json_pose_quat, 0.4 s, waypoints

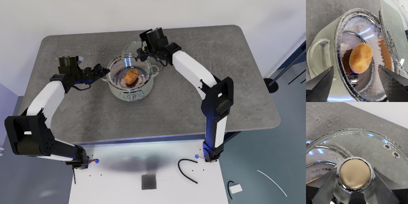R 470 -15 223, 66 40 -63, 52 -86 -1, 46. L 385 185 171, 55 -61 -58, -11 -74 67, 60. Camera -148 -31 867, 46 -1 -89, -5 -100 -1
{"right": {"position": [0.470, -0.015, 0.223], "rotation": [0.118, -0.871, -0.241, -0.412], "gripper": 0.046}, "left": {"position": [0.385, 0.185, 0.171], "rotation": [0.359, 0.886, 0.054, 0.288], "gripper": 0.060}}

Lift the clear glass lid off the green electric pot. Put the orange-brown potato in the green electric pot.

{"right": {"position": [0.424, 0.061, 0.211], "rotation": [0.150, -0.850, -0.311, -0.399], "gripper": 0.000}, "left": {"position": [0.379, 0.253, 0.155], "rotation": [0.521, 0.768, 0.211, 0.308], "gripper": 0.044}}
